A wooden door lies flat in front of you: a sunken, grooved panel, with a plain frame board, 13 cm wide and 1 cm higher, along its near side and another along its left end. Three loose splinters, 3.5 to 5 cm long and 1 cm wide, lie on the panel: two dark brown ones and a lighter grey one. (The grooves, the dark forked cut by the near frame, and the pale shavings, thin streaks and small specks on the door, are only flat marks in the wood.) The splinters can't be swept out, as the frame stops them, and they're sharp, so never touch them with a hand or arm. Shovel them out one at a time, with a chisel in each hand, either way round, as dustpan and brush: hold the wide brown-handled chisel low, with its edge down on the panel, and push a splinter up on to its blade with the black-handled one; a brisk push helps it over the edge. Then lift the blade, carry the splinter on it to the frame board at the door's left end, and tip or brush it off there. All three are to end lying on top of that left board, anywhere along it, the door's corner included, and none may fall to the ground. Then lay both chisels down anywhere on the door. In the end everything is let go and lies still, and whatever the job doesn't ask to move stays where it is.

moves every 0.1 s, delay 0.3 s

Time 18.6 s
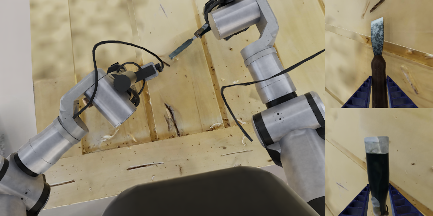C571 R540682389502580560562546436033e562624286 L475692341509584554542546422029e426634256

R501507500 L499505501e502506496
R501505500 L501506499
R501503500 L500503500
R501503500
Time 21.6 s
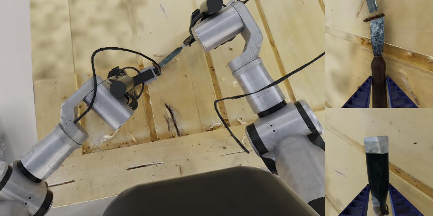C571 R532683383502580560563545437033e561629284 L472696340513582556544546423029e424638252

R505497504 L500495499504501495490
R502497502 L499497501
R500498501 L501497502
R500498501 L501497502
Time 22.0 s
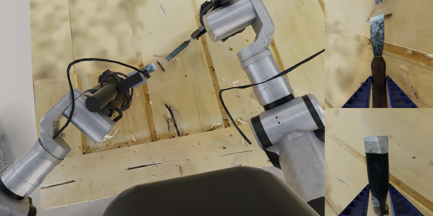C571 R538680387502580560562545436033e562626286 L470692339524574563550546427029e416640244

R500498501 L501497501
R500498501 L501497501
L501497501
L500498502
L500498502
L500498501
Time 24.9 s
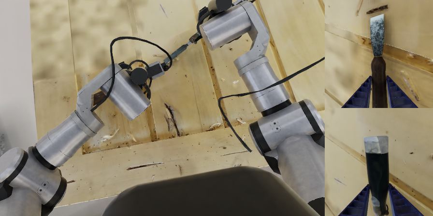C571 R537684385503579561560547435033e562629284 L473695341500587550541545421028e433634259

R500504498 L500503499
R500503498 L500502499
R500503498 L500502499
R500503498 L500502499
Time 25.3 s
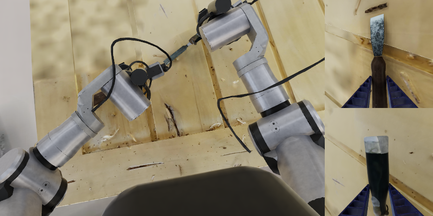C571 R537686385503579561560547435033e562629283 L473696342500587550541545421028e433634259

R500503498 L500502499
R500503498 L500502499
R500502499
hold
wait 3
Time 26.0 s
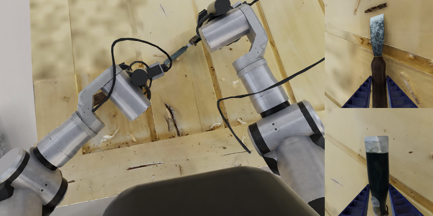C571 R537687384504580560561546435033e561630283 L473697341500587549541545421028e433634259

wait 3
R500501500 L500501500
R499501501 L500502500
R480499488
R461497475
R467497481
R490497495 L500500500
R507496503
R510494505
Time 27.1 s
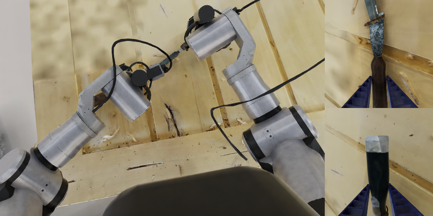C571 R528686379504580560561546435033e559632281 L473697341500587549541545421029e433634259

R516491510 L499497499502500498490
R520490514 L497494498503500496490
R522488516 L494487497506500493490
R521488515 L493482497508500489490
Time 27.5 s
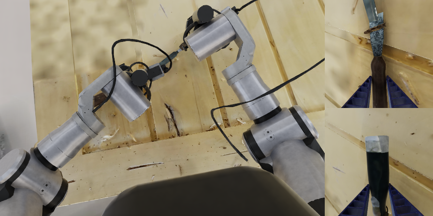C571 R530685379504580560561546436033e560632282 L473697341501587550541545421029e431635257

R516491512 L494486497507500490490
R512493509 L496491498506500492490
R505496504 L500495499504500495490
R502497503 L498497500
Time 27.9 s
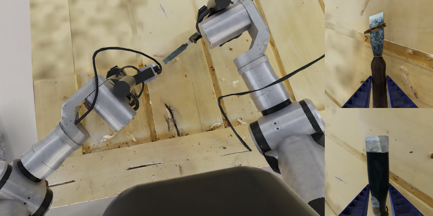C571 R538681385504580560561546435033e562628284 L471693339510581557546547425029e424637252

R500498502 L500497502
R500498501 L499497502
R500498501 L500498502
R500498501 L499498502
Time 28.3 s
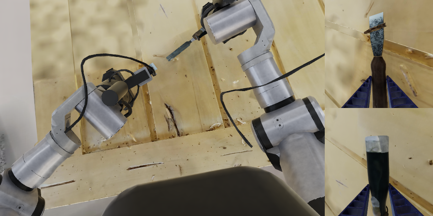C571 R539681386504580560561546435033e563627285 L471692339514579559548547426029e420638249

L499498502
L500498502
L500498502
L500498502
L500497502
L500497502
L500498502
L500498502
R498500499 L495498499
R496500498500501500490 L490498496
R492500496500502500490 L476499488
R488501493500502500490 L466499483
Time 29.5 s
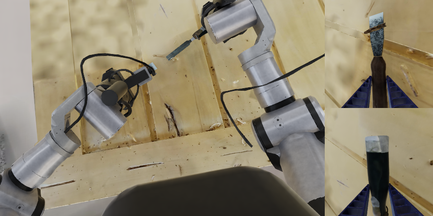C571 R539680386503580560560546435033e563627285 L470692339514579560548547426029e418638247

R485501491500502499490 L453499477
R484501490500503499490 L448498473
R481500489500503499490 L443499470
R482500489500503499490 L444499470
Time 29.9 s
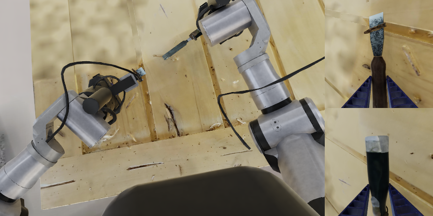C571 R535680384506579561558547433033e561628284 L457692332514579560548547426029e409636239

R482500490500503499490 L443499470
R483500490500503499490 L442499470e472474455
R481500490500502499490 L442499470e477471456
R481499490500502500490 L441500470
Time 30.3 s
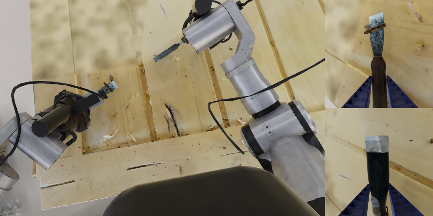C571 R529680380510579560554547430033e557630283 L433692319514579560548547426029e394628222

R482499490500503500490 L442499470499500503490
R483499491500503499490e493496502 L442499470497499505490
R485502493500502499490e496496503 L453496477494499509490
R491505495 L462495482492499514490
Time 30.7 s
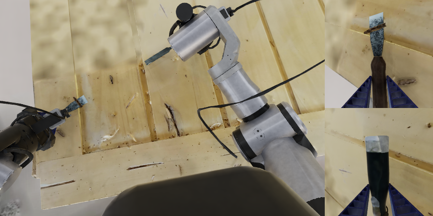C571 R522680376513579560550547427033e553631282 L410692306514579559547547426029e385615207

R496507496 L478492490491500516490
R497506497 L489492496490500516490
R500504499 L497490501491501514490
R500502499 L500490502492501514490
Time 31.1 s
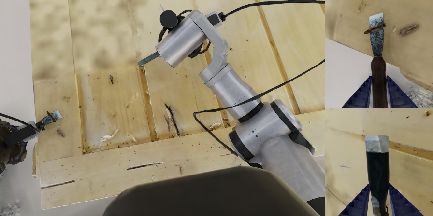C571 R517681374514579560549547427033e551630283 L394691297498587549540546421029e382605205

Re504495504 L500491502495500510490
Re505494505 L501494501498500504490
R500498502 L498496500
L499498501
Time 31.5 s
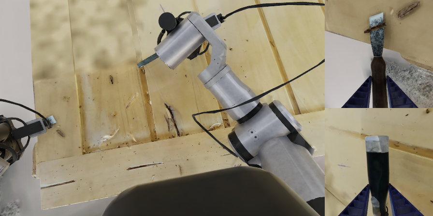C571 R517682373514580559549546426033e551630283 L393689297481590538532542415029e382608212

L499498501
L499498501
L499498501
L499498501
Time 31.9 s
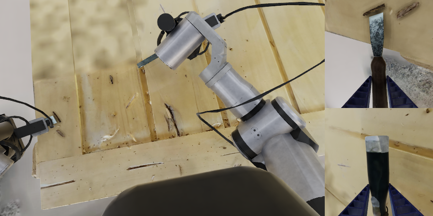C571 R517682374514579560549547426033e552629283 L393688296481591538532542415029e383608213

L499498501
L499498501
hold
hold
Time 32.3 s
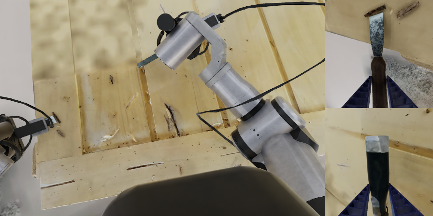C571 R517682374514579559549546427033e552629284 L392688297480590538532542415028e383608213

hold
L500496501
L501492501
L508490509500502499490
L515489517501504499490
L525495529503506497490
L532501536503507496490
L537504541502508495490
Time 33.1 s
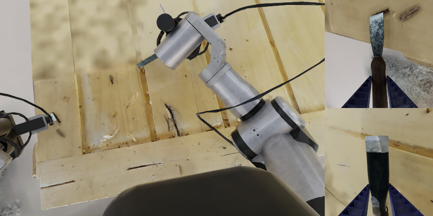C571 R517682374514579559550546427033e552629284 L395684300482590539529543414028e384609217

Re504495503 L538504544502509495490
Re505495504 L539508545503508495490
R502499501 L539511545503508495490
L535515540502508495490
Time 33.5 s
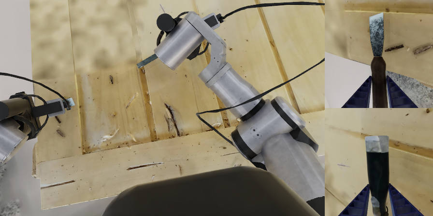C571 R517682373514579559549546426033e552629284 L410685316493590543521544413028e389616228

L531516536502507496490
L521516524501504497490
L513514516500502498490
L504512507
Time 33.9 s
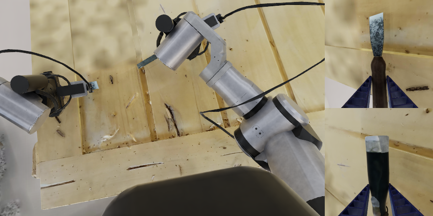C571 R517682373515579559550546427033e553628284 L423689331503588547515546412028e397623238

L503509502
L501507500e497494502
L501507499e497493502
Re503495503 L501503501
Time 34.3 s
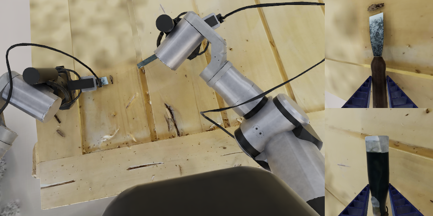C571 R517682373514579559550546427033e554628284 L427694337506588547513546412028e402625243

Re503495503 L503502501
R500498502 L511501502500498500490
R499499501 L517501502500497499490
R499499500501501499490 L525502503500497499490
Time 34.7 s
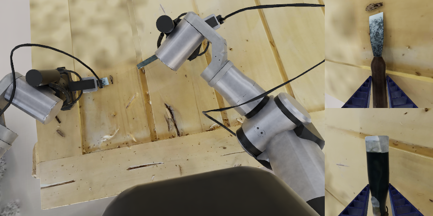C571 R517682373514579559549546426033e554627285 L428696337506588547513546412028e401624244

L526501504500496499490
R498499499 L529501504500496499490
R499498499 L527501505501496500490
R498500499 L526501504501496499490
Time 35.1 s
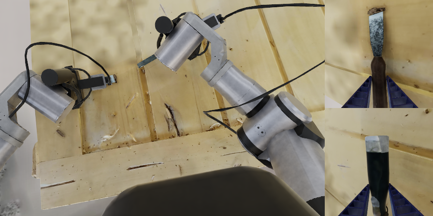C571 R517682373515579560549547426033e554627285 L435696339504588547519546413028e405626247

R497502499501501499490 L523502503500497499490
R498507500 L516501502
R498510500e498498501 L511501502500499500490
R500510500e500498501 L503501501
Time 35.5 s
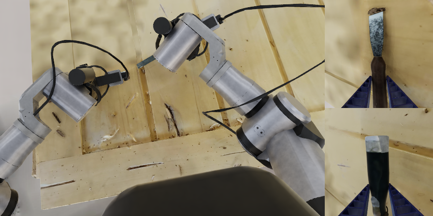C571 R517682373516578560549547426033e554627285 L445696340502587549525547415028e412629251

R501507501 L500501499
R501505501 L497501498
R500504500 L496501497
R500503500 L498502498
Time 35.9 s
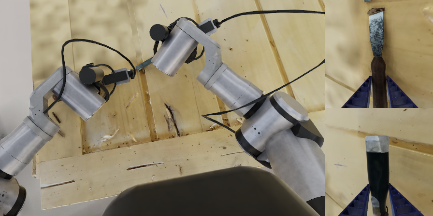C571 R516686373516578560549547426033e553627285 L448696341501587549526547415028e414629253

hold
L501501499
L501501499
L501502499
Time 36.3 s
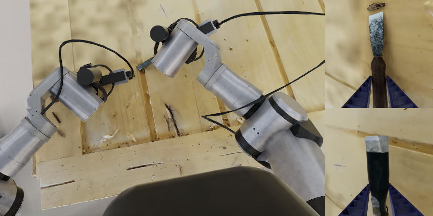C571 R516687373516578561549547426033e553627285 L447696341501587549526547415028e413629252

L501502499
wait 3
R502500496 L501501498
R503500493 L502501497
R503500496 L502501497
R501500499 L500502498
R480497490 L499502499
R460495481 L499502499
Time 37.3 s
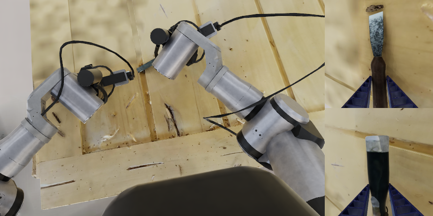C571 R517687371517578560549546426033e553628284 L448697340502587549526547415028e413630252

R464495486 L500502499
R489496497 L500502499
R508496503 L499502499
R510494505e510493506 L500502499
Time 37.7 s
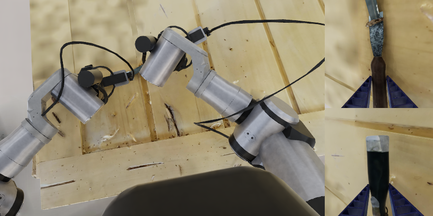C571 R506686366516578560549547427033e550628284 L448697340502587549526547415028e413630252

R517491508e515492507 L498499498500500498490
R521488512 L496495497502500496490
R521489512 L493488497504500491490
R521490511 L493484495506500487490
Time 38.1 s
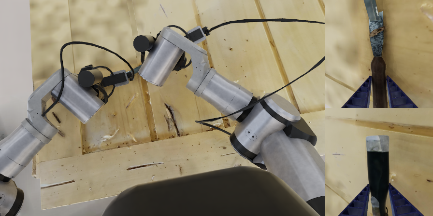C571 R511685368517578560549546426033e551627285 L448697339503587549526546415028e412630250

R515492509 L492488497506500489490
R510493506 L496494497504500492490
R504497503 L499497498502500496490
R502498502
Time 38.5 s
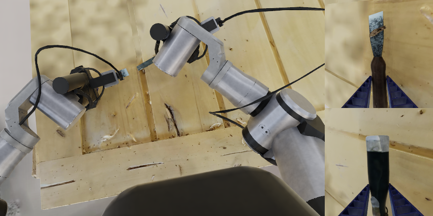C571 R519681372517578560549546426033e557625286 L445692338515582555533548419028e405629244

hold
hold
hold
hold
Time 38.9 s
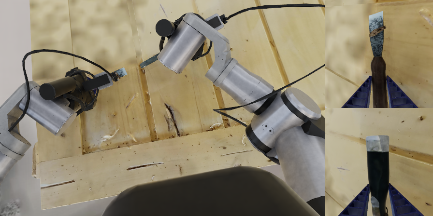C571 R520680372517578560549546426033e559625286 L445692338518581556535548420028e403629241

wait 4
R504501499 L495500498
R508502498499501501490 L489501495
R518506495498502503490 L476501489500498500490
R526509492497503505490 L467501484500497500490
R536512490496504506490 L453501478500496500490
R537512489496504507490 L446501474500496500490
R539513489497505507490 L441502473499496500490
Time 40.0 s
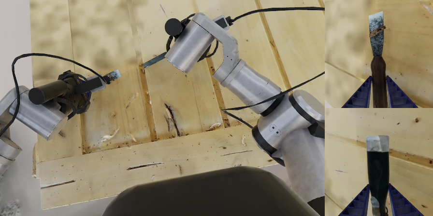C571 R527683371515580558545547424033e565627284 L436691334517581557537549421028e397627235

R538514488497505507490 L442501473500497500490
R536514487496505507490 L441500474499496502490
R536514488497504507490 L442501473497496504490e488480474
R528514491498503506490 L454498479495496509490e493486487
